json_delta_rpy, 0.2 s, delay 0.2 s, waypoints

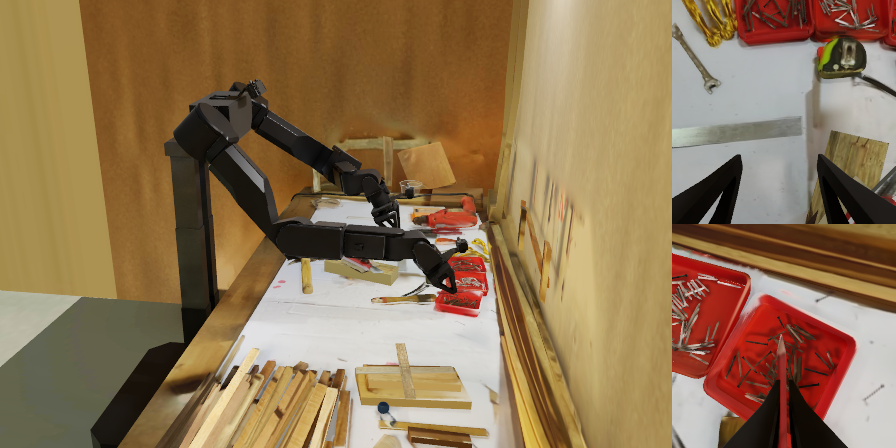R 668 -234 51, 58 16 -80, 27 -96 0, 6. L 508 15 120, 47 -5 -88, -8 -100 1, 57. Camera 539 -1823 807, -11 93 -34, 99 12 0

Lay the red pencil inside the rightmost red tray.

{"right": {"position": {"x": 11.2, "y": 7.3, "z": -14.0}, "rotation": {"roll": 0.0, "pitch": 0.0, "yaw": -0.1}, "grip": 0.00}, "left": {"position": {"x": -0.4, "y": -0.8, "z": 0.9}, "rotation": {"roll": 0.0, "pitch": -0.1, "yaw": -0.1}}}
